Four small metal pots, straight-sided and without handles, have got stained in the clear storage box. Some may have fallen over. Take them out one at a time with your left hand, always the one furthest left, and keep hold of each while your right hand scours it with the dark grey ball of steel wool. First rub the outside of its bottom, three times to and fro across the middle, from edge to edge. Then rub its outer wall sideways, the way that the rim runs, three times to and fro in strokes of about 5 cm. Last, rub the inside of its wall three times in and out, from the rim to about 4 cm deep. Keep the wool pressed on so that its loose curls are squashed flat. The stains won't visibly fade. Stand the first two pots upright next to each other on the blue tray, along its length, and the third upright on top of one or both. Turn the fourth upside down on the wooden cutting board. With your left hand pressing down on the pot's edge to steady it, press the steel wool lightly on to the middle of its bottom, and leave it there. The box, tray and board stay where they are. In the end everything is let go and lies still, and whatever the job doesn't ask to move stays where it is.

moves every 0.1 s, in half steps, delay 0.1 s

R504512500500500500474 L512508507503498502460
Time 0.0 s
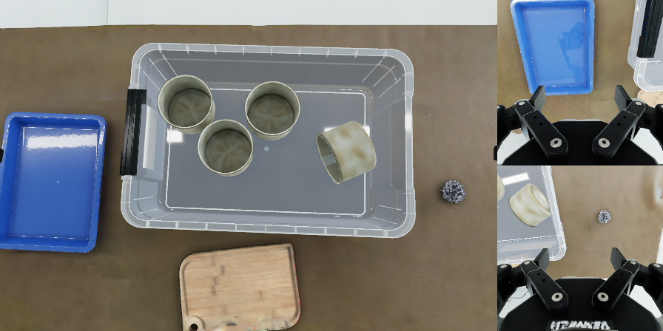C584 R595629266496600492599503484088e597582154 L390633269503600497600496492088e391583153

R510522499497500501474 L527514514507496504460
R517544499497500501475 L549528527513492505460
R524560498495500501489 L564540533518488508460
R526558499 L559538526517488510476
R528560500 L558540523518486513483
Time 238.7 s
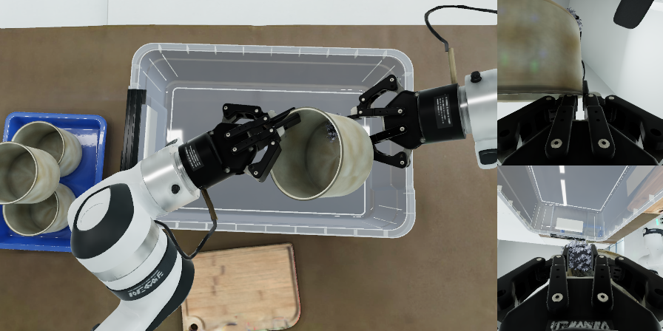C584 R531639280419558496510508401033e594585163 L513621281590488543461526588008e402586159

R504484514 L503498495
R504484509 L503498495
R502486504 L503498495
R503486499 L504498493
R503488495 L504498493
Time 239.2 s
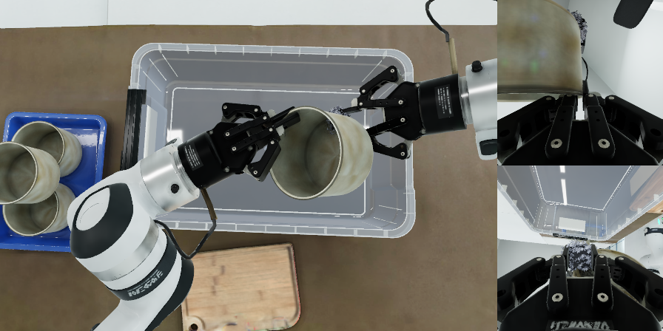C584 R531639282419558496510508401033e594586166 L513621282590488543461526588008e402586159

R503488495 L504500493
R503488495 L504500493
R503488495 L504500493
R503488495 L504500493
R506498494500494496490 L502504489497500505492
R507508492501492491490 L499510486497502510492
R510526492505488484490 L494520478497502521492
R512542491509484477490 L488530472495502532492
R512554491510480471490 L481536465493504543492
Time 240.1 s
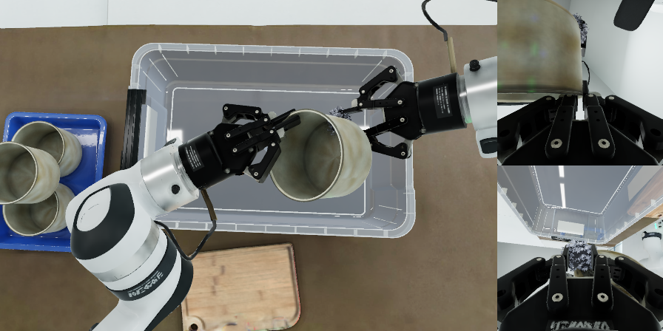C584 R532641281422563494514508401033e594587167 L513623280591494541461522589008e402586158

R513560494515476467490 L475538460493504547492
R514560496516474465490 L470538457494504550492
R515558497517472464490 L468538456494504550492
R515556490515470463490 L466536459494504550492
R519556488513470461490 L464528463495506548492
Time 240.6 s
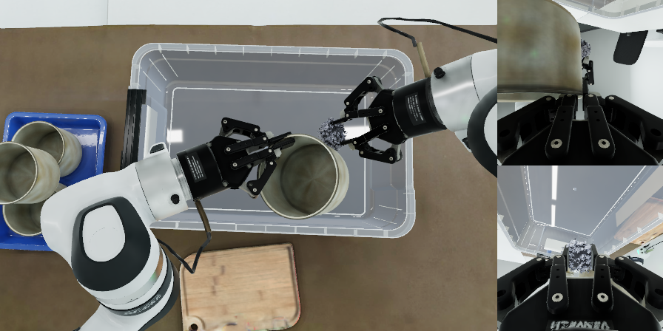C584 R531649279436576490528511405033e592587168 L512633274591522535462512592008e403584154

R515554479512468460490 L465524465496506546492
R512550472512468460490 L465522468495506544492
R501546459509466461490 L467522469495508544492
R494542448506466462490 L468524467495508544492
R491540441504470465490 L472520469494510538492
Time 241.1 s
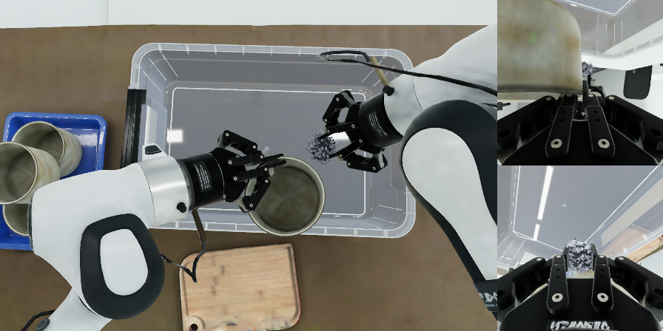C584 R527655274457589486547509412033e588588168 L509643267582551525470502595008e403584150

R491538437500474468490 L473514470494510534492
R495530437499480474490 L476506479494506526492
R499526439499486478490 L478496487495502520492
R505518447497492485490 L481484496496498511492
R512516452498496487490 L485474503497496505492
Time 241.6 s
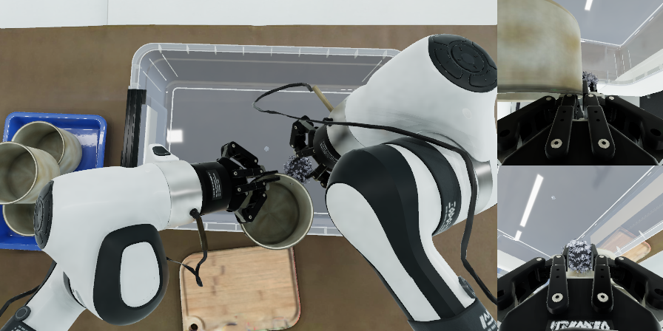C584 R517658265471594483560504420033e584588167 L506651261572568516479499598008e403583150

R516512454500498488490 L487470506
R516510454499498490490 L488466509500494500492
R495508476501498491490 L488466512500492500492
R473508498500498493490 L487466513501492498492
R456508516500498493490 L492468514501492498492
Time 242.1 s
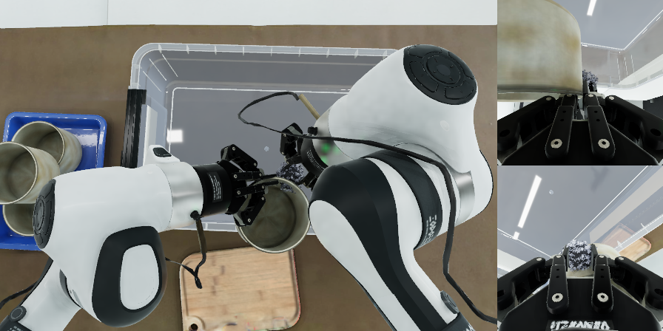C584 R514658263473595484560504420033e583588167 L505650260571569515479500598008e403583149

R481514500497496494490 L494474515501492498492
R512520479494496494490 L496478514499494497492
R547522449494496494490 L497480512499494497492
R574518425495498492490 L496480514501494498492
R572516426495498492490 L494484515
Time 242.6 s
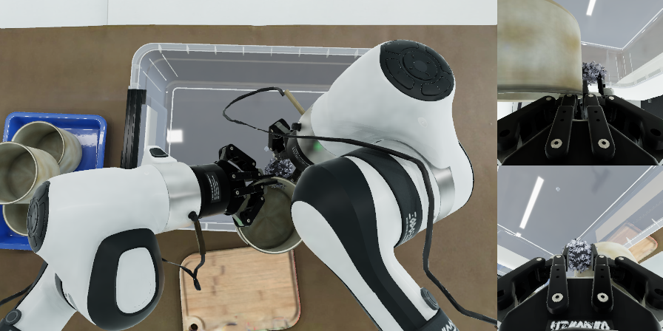C584 R510658265473595485560504420033e582589168 L506649260571569515478501598008e402583149

R577514401494496494490 L491486515
R577514381494494494490 L486490520
R564514387495492497490 L486494520
R534514427495494497490 L488496521
R508516467494494499490 L488496523
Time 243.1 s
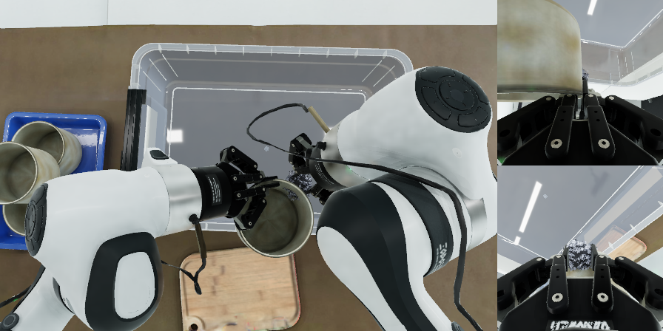C584 R519657258475596486559504419033e585585161 L506647259571569515479501598008e402583148

R483518497491492499490 L489498526505496499492
R465518519491492499490 L489498526504496498492
R446516533492492498490 L494498522
R434516540490494497490 L500498516
R476516509491496495490 L505498512
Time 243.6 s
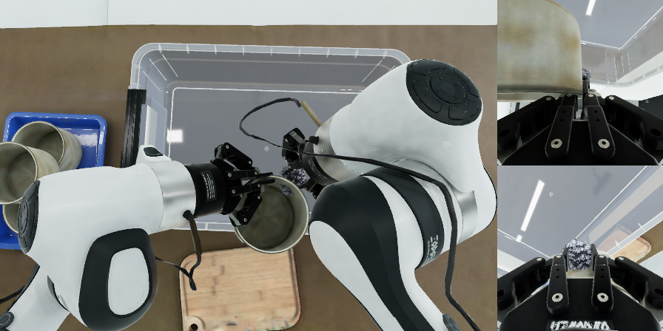C584 R512657264473595486559505420033e584586164 L504647261571569516477501597008e402583148

R520518477491496495490 L506498510
R555516442492496493490 L507500509
R574510418494496494490 L506500506
R582508393494496494490 L507502504
R583506375496494495490 L506502506
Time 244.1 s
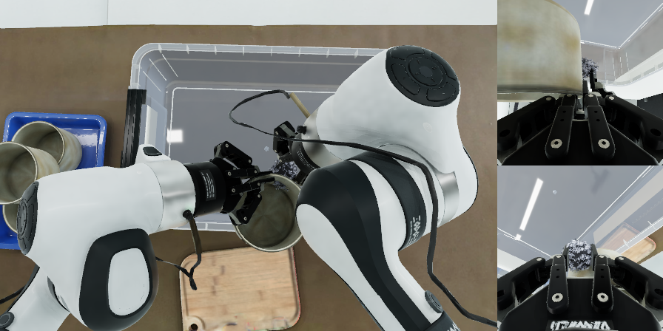C584 R513659264474595485559503419033e583588167 L504647261571569517476500597008e402583148

R554508413495494497490 L502502508
R523512453495494497490 L497502512
R489516487494492499490 L492502518
R468518511491492499490 L492502518
R447516527492492498490 L493502517
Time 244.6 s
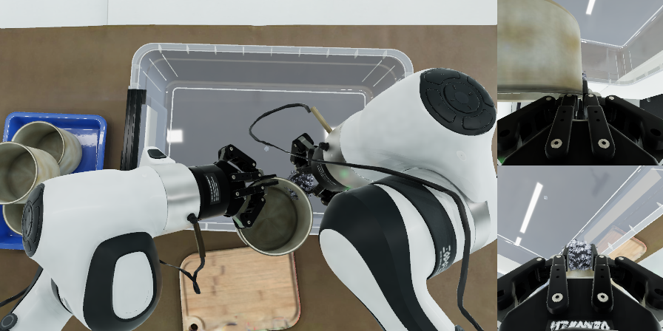C584 R518657260475596487559504419033e585586162 L505646260571569516477500597008e402583148

R432516536492492498490 L497502512
R471518506490494497490 L502502508
R517518475491494495490 L503502506
R552516440492496493490 L503504506
R572510417494496494490 L504504505
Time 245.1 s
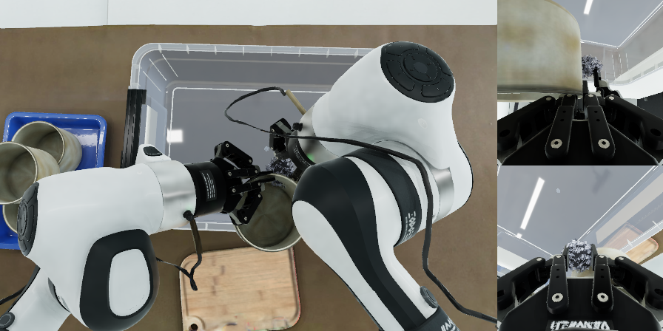C584 R511659265473595485560504420033e583588167 L504646261571569517476500597008e402583148

R582508393494496494490 L504504505
R581506374496496495490 L503504506
R552508412495494497490 L500504507
R522512448494494499490 L498502511
R505516464492492498490 L495502516
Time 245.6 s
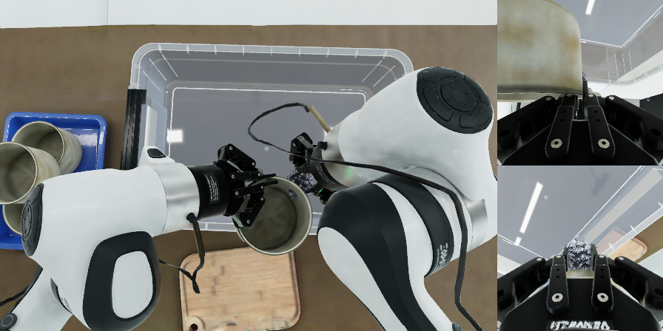C584 R519657259475596487558504419033e585585160 L505647260571569516478500597008e402583148

R490518482491492499490 L496502514
R481518493491492499490 L500502512
R475516504491492499490 L503502506
R473514507491492499490 L508502502
R475514504494494499490 L511502497
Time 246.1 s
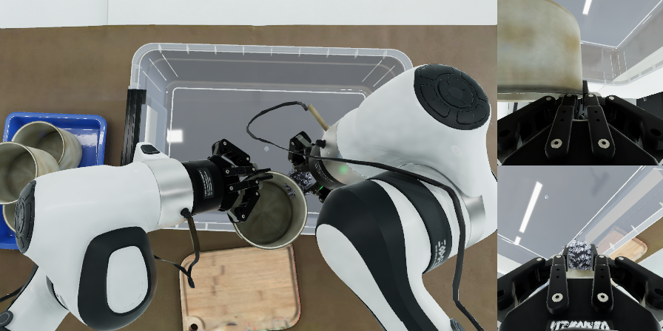C584 R518658260475596486559503419033e585585162 L503647263571569518476499597008e402583148

R476512502494494499490 L516502493
R474512496495494497490 L518502490
R475510495495494497490 L518502490
R475510492495496497490 L517502491
R480510491493496496490 L513502494
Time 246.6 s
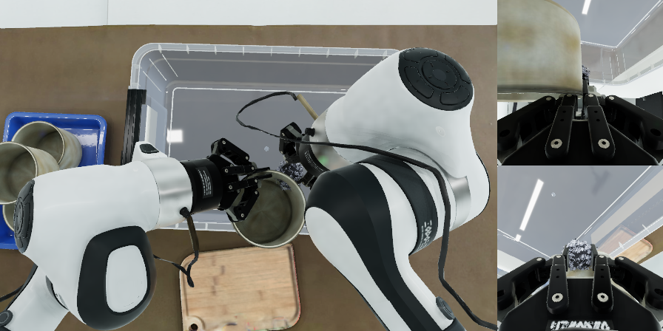C584 R513658264474595486560504420033e583588166 L503647262571569518476499597008e402583148

R484512488493496496490 L512502495
R490512485494496494490 L511502497
R497512482492496493490 L511502497
R502512478492496493490 L511502497
R504514477492496493490 L511502497
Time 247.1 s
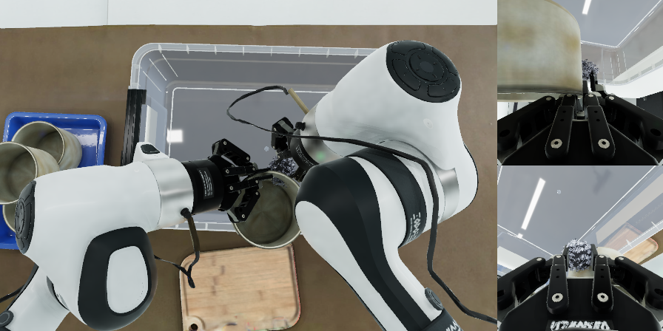C584 R511658266473595486560505420033e582589168 L503647262571569518476499597008e402583148

R505514475492496493490 L511502497
R505514475492496493490 L511502497
R505514475492496493490 L511502497
R505514475492496493490 L511502497
R509512480495492492490 L510502494500504500492
R513510487499488490490 L511502493502510501492
R521494492505478487490 L510502487506520501492
R531480495511470486490 L508502482510532503492
R540458484517460482490 L506502474510542503492
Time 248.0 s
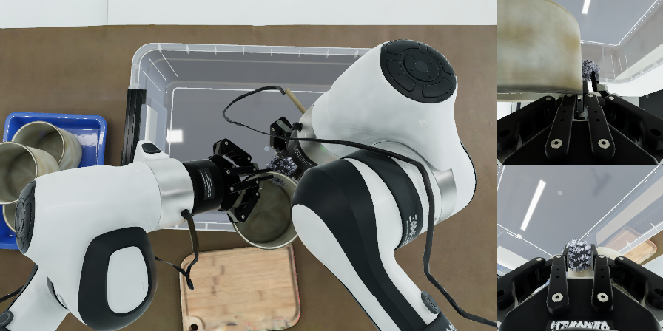C584 R511657266475596487563506422033e582589168 L504646262571568517481495598008e402583148

R548440470521456480490 L502502469511548504492
R551450469516466481490 L499502474507538504492
R548448450517468480490 L496504472507536504492
R548452435517466480490 L495504469508538502492
R543458428515466479490 L493506468508538502492
